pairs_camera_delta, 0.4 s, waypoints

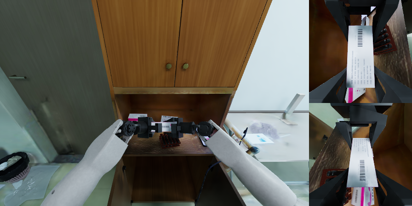R 62 135 658, -84 8 53, 1 -99 16, 57. L -9 133 655, 54 14 83, 0 99 -17, 52. Base. Camera 582, 0 -86 -51

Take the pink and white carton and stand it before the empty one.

R: position x=+1 y=-2 z=+0 rotation rx=+0.1 ry=+0.1 rz=+0.0 grip=-7 | L: position x=-1 y=-1 z=+1 rotation rx=+0.4 ry=-0.2 rz=-0.1 grip=-3 | base forward=+0 left=+0 turn_left=+0.0
